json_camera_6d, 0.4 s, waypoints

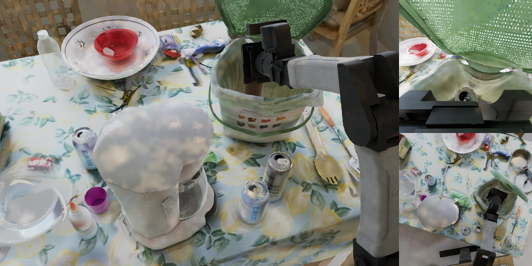R 155 -159 1002, -16 -30 94, 98 -16 12, 54. Camera 866, 0 -62 -79
{"arm": {"position": [0.155, -0.159, 1.002], "rotation": [-0.114, -0.942, -0.316, 0.980, -0.159, 0.121], "gripper": 0.054}}

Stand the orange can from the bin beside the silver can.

{"arm": {"position": [0.157, -0.174, 0.971], "rotation": [-0.115, -0.941, -0.318, 0.979, -0.161, 0.123], "gripper": 0.047}}
